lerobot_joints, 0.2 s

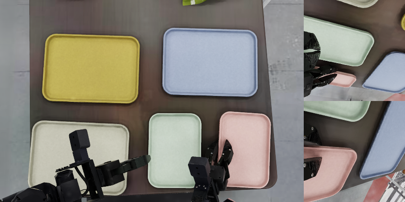R joints 17 -24 42 -90 -23 17 -60, 262 -240 -142, 68 -41 -61, -6 -86 51, 21. L joints -18 53 -77 -109 116 6 14, 228 2 -50, 20 -71 -67, 18 -65 74, 3. Camera 300 -8 851, 10 -1 -99, -4 -100 1
{"right_j1.pos": 17.4, "right_j2.pos": -23.9, "right_j3.pos": 42.0, "right_j4.pos": -90.2, "right_j5.pos": -23.4, "right_j6.pos": 16.9, "right_j7.pos": -60.2, "right_grip.pos": 23, "left_j1.pos": -18.3, "left_j2.pos": 53.2, "left_j3.pos": -76.8, "left_j4.pos": -109.0, "left_j5.pos": 115.9, "left_j6.pos": 6.3, "left_j7.pos": 14.0, "left_grip.pos": 3}

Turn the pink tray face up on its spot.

{"right_j1.pos": 17.4, "right_j2.pos": -23.8, "right_j3.pos": 42.1, "right_j4.pos": -90.1, "right_j5.pos": -23.7, "right_j6.pos": 17.0, "right_j7.pos": -60.0, "right_grip.pos": 37, "left_j1.pos": -18.1, "left_j2.pos": 53.3, "left_j3.pos": -76.8, "left_j4.pos": -108.8, "left_j5.pos": 115.6, "left_j6.pos": 6.2, "left_j7.pos": 13.4, "left_grip.pos": 36}
